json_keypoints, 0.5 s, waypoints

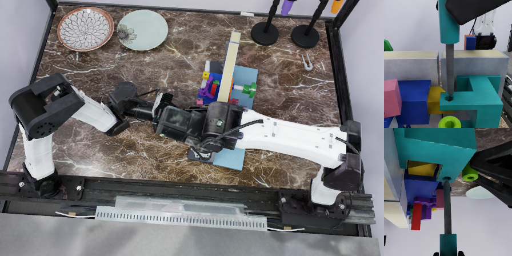R 182 -39 242, 70 8 -71, -11 99 0, 12. L 196 -6 149, -17 -99 1, -99 17 1, 15. Camera -156 -26 926, 39 1 -92, 6 -100 2
{"right": {"points": [98.4, -48.1, 327.2, 183.7, -54.7, 241.6, 180.3, -22.7, 241.8]}, "left": {"points": [215.6, 112.7, 147.6, 178.2, -2.6, 148.7, 212.9, -8.5, 148.4]}}

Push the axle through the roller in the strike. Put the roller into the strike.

{"right": {"points": [98.4, -47.9, 327.1, 183.1, -48.6, 241.5, 180.9, -28.5, 241.6]}, "left": {"points": [213.9, 101.6, 147.4, 186.2, -15.5, 144.9, 205.9, -18.5, 144.7]}}
